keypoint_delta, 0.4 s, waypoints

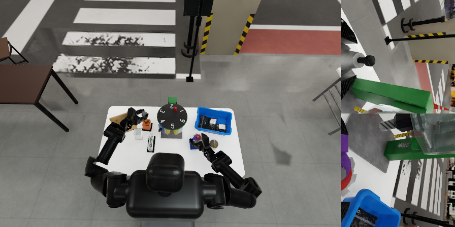R 214 1336 576, -37 42 83, 91 0 41, 93. L -192 1234 728, 55 43 72, 79 -1 -61, 48. Camera 1473, 1 86 51, 100 -1 0

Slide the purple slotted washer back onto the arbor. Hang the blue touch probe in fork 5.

R508496492529499514469500487 L500500500490500508510500492
